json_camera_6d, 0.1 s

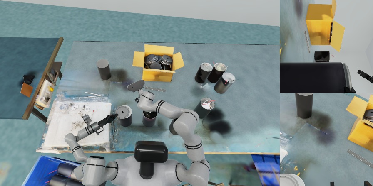R 14 29 1060, -6 -1 100, 90 -43 5, 63. L -162 155 1101, 84 -45 30, 2 -53 -85, 3. Camera 1189, 2 -53 -85
{"right": {"position": [0.014, 0.029, 1.060], "rotation": [-0.428, -0.903, -0.031, 0.902, -0.429, 0.049], "gripper": 0.063}, "left": {"position": [-0.162, 0.155, 1.101], "rotation": [-0.537, -0.722, 0.437, 0.020, -0.529, -0.848], "gripper": 0.003}}

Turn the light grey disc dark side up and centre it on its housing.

{"right": {"position": [0.014, 0.029, 1.060], "rotation": [-0.429, -0.903, -0.032, 0.901, -0.430, 0.049], "gripper": 0.064}, "left": {"position": [-0.162, 0.138, 1.074], "rotation": [-0.528, -0.793, 0.305, 0.097, -0.413, -0.906], "gripper": 0.000}}
